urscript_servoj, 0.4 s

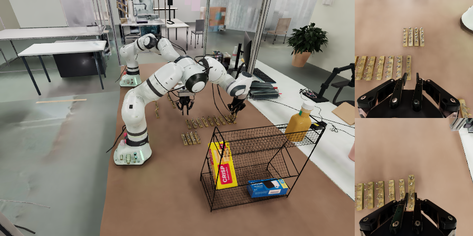R joints -5 50 26 -82 -8 135 -67, 719 -295 73, 4 23 -97, 99 -11 1, 22. L joints -40 62 -35 -69 27 142 19, 350 -240 82, -3 -39 -92, -100 3 2, 34. Camera 41 -1402 865, 17 81 -57, 98 -21 0
servoj([-0.0920, 0.8645, 0.4492, -1.4319, -0.1365, 2.3510, -1.1778]) # right
rq_move(193) # right
servoj([-0.7025, 1.0875, -0.6137, -1.2104, 0.4749, 2.4865, 0.3371]) # left
rq_move(157) # left

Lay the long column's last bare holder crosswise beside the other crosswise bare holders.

servoj([-0.0607, 1.1054, 0.4619, -1.0338, -0.1555, 2.1487, -1.3238]) # right
rq_move(255) # right
servoj([-0.7823, 1.2369, -0.5871, -0.9724, 0.4842, 2.4265, 0.3686]) # left
rq_move(159) # left
